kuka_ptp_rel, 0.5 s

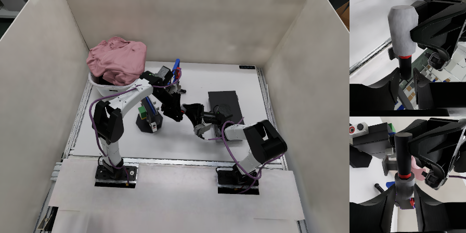R joints 26 91 27 64 -57 -77, 286 -24 191, 11 99 0, 23 -3 97, 32. L joints -33 106 95 -66 43 -30, 229 6 209, -23 -67 -70, -4 -72 70, 26. Camera -200 26 988, 49 0 -87, 4 -100 2

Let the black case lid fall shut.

R: PTP_REL {A1 0.15, A2 -0.31, A3 -0.08, A4 -0.19, A5 0.49, A6 -0.03}
R: GRIP(49.6)
L: PTP_REL {A1 -0.14, A2 0.21, A3 0.52, A4 -0.40, A5 -0.47, A6 -0.03}
L: GRIP(0.0)
